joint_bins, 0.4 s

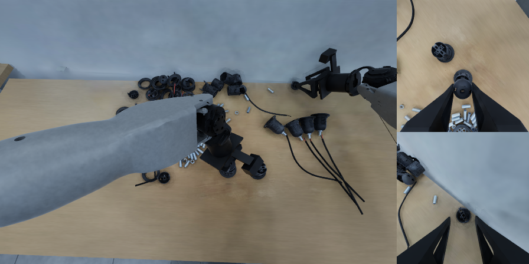R joints -28 -30 39 56 -22 -15 30, 715 -225 51, 55 50 -67, 67 -74 0, 49. L joints 33 42 -73 -97 -16 11 62, 387 48 65, -19 -36 -91, -83 55 -5, 36. Torso joints -171. Base. Head 0 62. Camera 247 121 573, 42 4 -91, 8 -100 -1

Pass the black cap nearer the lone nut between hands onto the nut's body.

128 128 128 128 128 128 128 142 128 127 128 129 127 128 127 63 128 128 128 128 128 128
